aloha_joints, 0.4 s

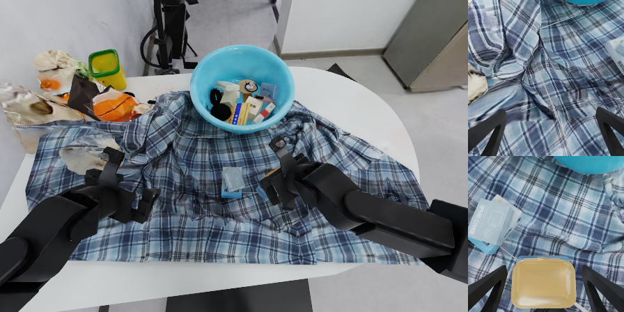R joints -22 36 69 -115 -33 -33 54, 442 -85 73, 47 32 -82, 57 -82 1, 83. L joints -19 -45 -18 126 33 15 -46, 400 245 115, 63 -23 -74, -36 -93 0, 100. Torso joints 57. Base. Camera 219 24 569, 50 0 -87, 0 -100 0
[-0.330, -0.793, -0.308, 2.192, 0.579, 0.265, -0.808, 1.00, -0.380, 0.633, 1.197, -2.007, -0.584, -0.584, 0.940, 0.83, 0.057, 0.000, 0.000, 0.000]

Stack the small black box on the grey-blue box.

[-0.330, -0.793, -0.308, 2.192, 0.579, 0.265, -0.808, 1.00, -0.379, 0.632, 1.197, -2.012, -0.584, -0.595, 0.965, 0.86, 0.057, 0.000, 0.000, 0.000]
